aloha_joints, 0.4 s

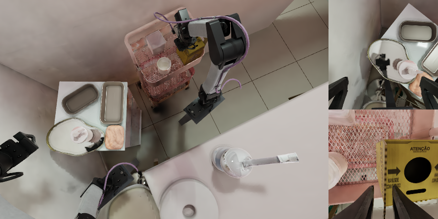R joints -19 102 52 -25 9 -12, 310 -446 135, 18 -23 -96, -17 -96 20, 23. L joints 12 74 90 -80 7 12, 272 349 422, 45 -3 -89, -3 -100 1, 90. Camera 2 -3 969, 12 -14 -98, -65 -76 3
[0.212, 1.295, 1.574, -1.393, 0.119, 0.213, 1.00, -0.336, 1.783, 0.904, -0.441, 0.160, -0.203, 0.26]

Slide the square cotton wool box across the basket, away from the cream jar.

[0.212, 1.295, 1.574, -1.393, 0.119, 0.213, 1.00, -0.315, 1.648, 0.956, -0.614, 0.172, -0.181, 0.26]
